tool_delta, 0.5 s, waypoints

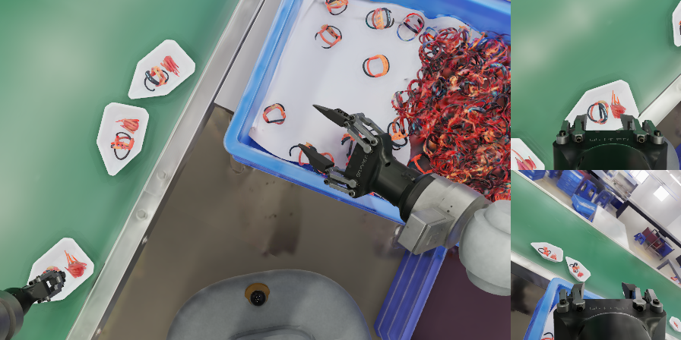R 77 776 186, -69 43 59, 28 -58 76, 60. L -352 995 -27, 4 97 23, 91 -13 39, 53. Camera 1055, 0 99 16, 100 0 0

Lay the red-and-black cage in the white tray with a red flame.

R500500500500500500501 L522515408499501500500
